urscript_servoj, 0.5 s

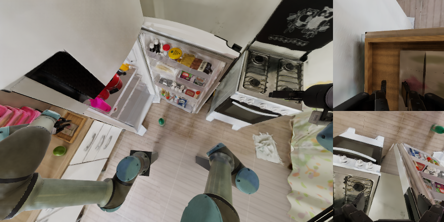R joints 44 -126 111 -96 -71 -40, 376 -373 410, 46 0 -89, 3 100 2, 87. L joints 157 -57 96 -133 -115 -9, 238 908 48, 40 -11 -91, -88 23 -42, 28. Camera 126 82 850, 31 7 -95, 9 -100 -4
servoj([0.7662, -2.1976, 1.9423, -1.6741, -1.2387, -0.6937]) # right
rq_move(2) # right
servoj([2.7327, -1.0019, 1.6754, -2.3153, -2.0094, -0.1530]) # left
rq_move(173) # left

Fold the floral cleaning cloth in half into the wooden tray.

servoj([2.7889, -1.1266, 1.5578, -2.0398, -1.9137, -0.0807]) # left
rq_move(37) # left
